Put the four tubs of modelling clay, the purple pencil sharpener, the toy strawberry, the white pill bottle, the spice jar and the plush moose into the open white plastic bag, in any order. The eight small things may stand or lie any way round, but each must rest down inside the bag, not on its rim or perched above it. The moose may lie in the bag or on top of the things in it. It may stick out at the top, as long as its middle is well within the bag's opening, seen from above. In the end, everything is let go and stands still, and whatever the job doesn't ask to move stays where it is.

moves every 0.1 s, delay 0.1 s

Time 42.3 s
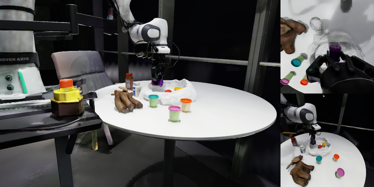C515 R521556513498600498551502586046e443419462

R507539506502499498490
R507525507503499498490
R506514508503499499490
R505506508503499499490
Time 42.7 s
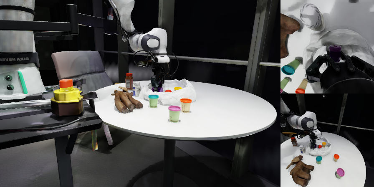C515 R521567512499600497551503586046e445427465

R505502508503500499490
R504501507503500499490
R503502506503500500490
R502502505503500500514
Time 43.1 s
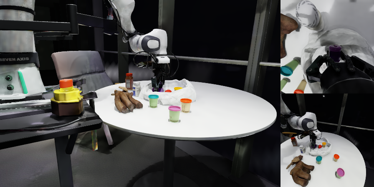C515 R522568512500600497551502586046e445428465

R502502504503500500510
R502487503503499499510
R501472502
R500459498501497500500
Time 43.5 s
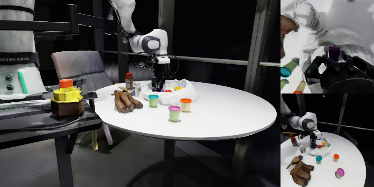C515 R523567513500600499552500585056e446427464

R497448494500495501500
R493452483499493502500
R491460473498492502500
R490474458497491502508
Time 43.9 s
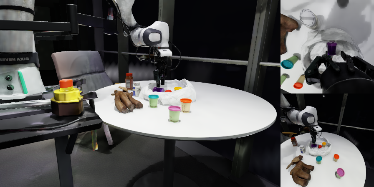C515 R526557515502600503550497587056e445422462

R490484446496489502508
R490491449496490501507
R492492447497489500520
R493492448498488500520
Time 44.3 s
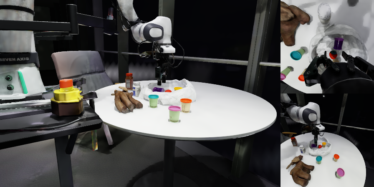C515 R526553503500600501543499590064e445415456

R492492445498487500520
R492491458499490500514
R491490458499490500500
R491490457499488499500
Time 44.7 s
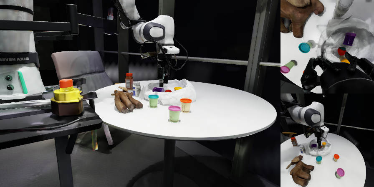C515 R527554490499600501535500594085e447411451

R491491451499487499500
R491491460499489500500
R491491458499489500500
R492491457499489500500
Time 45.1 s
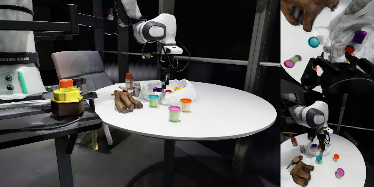C515 R528554479500600500528500596085e448409447

R493491452499488500500
R492491462500490500500
R493491460500489499500
R493491458500488499500
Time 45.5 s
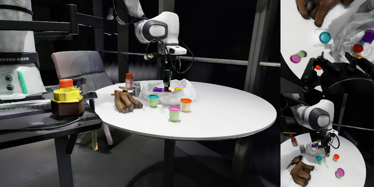C515 R529553468499600501520500598085e450406442

R492491453499487499500
R492491462499490500500
R492491461499489500500
R493491460499488500500
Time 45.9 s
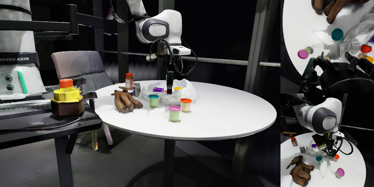C515 R529553456500600501512499599085e451405436

R493492454499487500500
R493492463499490499500
R493492461499490499500
R493492460499489499500
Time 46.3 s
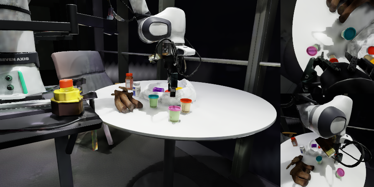C515 R530553444500600500504500600085e452403430

R493492458500488500500
R493492464500489500500
R493491467499490500500
R493491472499491499500
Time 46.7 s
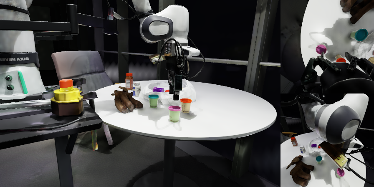C515 R531553432499600501495499600085e453402425

R492492477499491499500
R492492480499492499500
R492493482499493500500
R492493485499494500500
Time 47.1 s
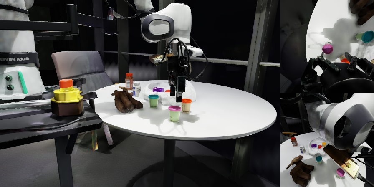C515 R531553426500600501490499600085e454402421

R493493486499494500500
R492492487499494500500
R492492488499494500500
R492492488499495500500
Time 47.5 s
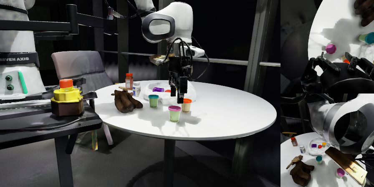C515 R532553423500600501488499599085e454402420

R492493491499496500500
R492493493499496500500
R491493496499496500500
R491493497499496500500
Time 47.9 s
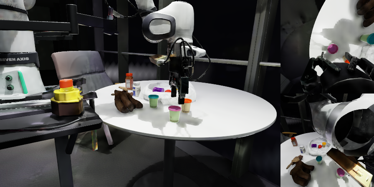C515 R532553421500600501487499599085e454402419

R491493497499497500500
R492493497499497500500
R493493497
R495494498
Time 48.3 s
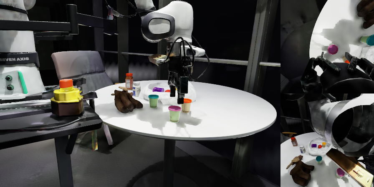C515 R531552421499600500485500599085e453401418

R497496499
hold
hold
R501502500
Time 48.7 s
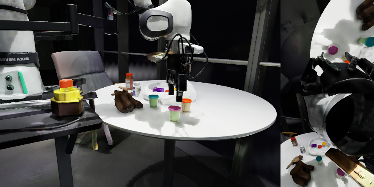C515 R529551420500600500484500599085e452400418

R502502500
R502502500
R502502500
R502502500
R502502500
R502502500
R502502500
R503516500
R505530500
R505538500
R505540500
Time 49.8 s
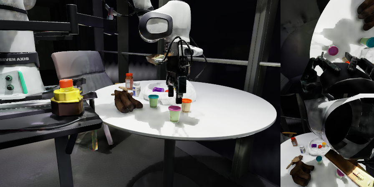C515 R529555420500600500483500599085e454402418

R505530500500500500494
R506518501500500500494
R506508502501500500490
R505503502501500500494
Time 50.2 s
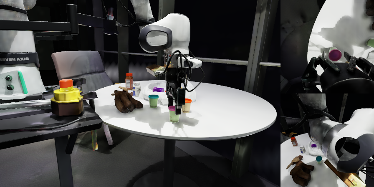C515 R529563420500600499483501599078e458407418

R504501502501500500489
R503502501501500500494
R502503501501500500490
R502503501501500500495
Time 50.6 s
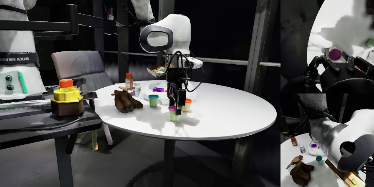C515 R530563420500600500483500599066e459408418

R502504501500500500460
R502504501500500500460
R502503501500500500460
R502503501500500500460
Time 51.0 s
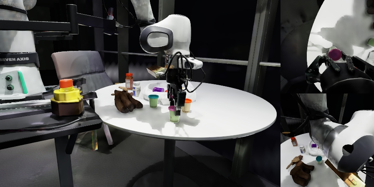C515 R530563420500600500483500599051e459408418

R501489502500500500460
R501476503500500500460
R503463514500498500460
R502453525500495501490
